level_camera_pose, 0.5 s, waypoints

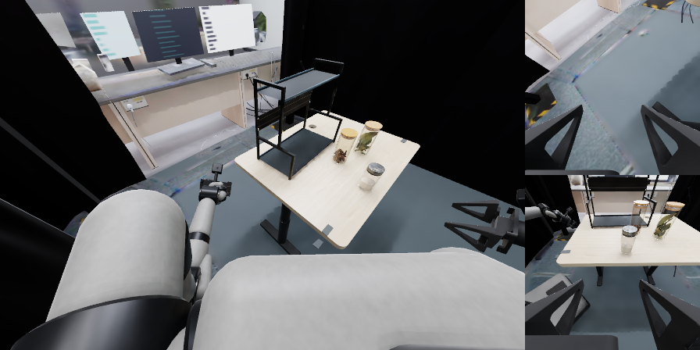R 518 411 239, -62 38 69, 75 1 66, 89. L -231 613 533, -15 65 74, 98 22 1, 89. Base. Camera 536, -1 71 70, 100 2 0
R630603310438538569575501566089 L442653383485565574598522501089 B500500500

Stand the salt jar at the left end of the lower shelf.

R630603310439538569575501566089 B524494519
